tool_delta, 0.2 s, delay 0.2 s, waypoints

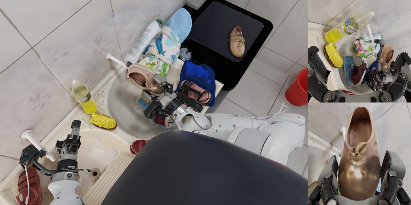R -15 699 401, -71 -17 69, 55 -74 38, 81. L -274 645 191, -16 22 96, 52 -81 28, 120. Camera 892, 0 91 41, 100 0 0

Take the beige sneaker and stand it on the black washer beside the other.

R463537500497496504460 L500500500501499500501
